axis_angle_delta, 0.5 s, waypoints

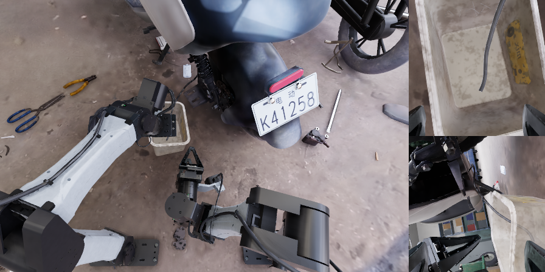R 255 34 147, 100 -4 -3, -3 19 -98, 78. L 356 139 162, 49 2 -87, 4 -100 0, 78. Camera 1 -1 710, 51 -1 -86, -1 -100 1

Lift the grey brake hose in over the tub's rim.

done
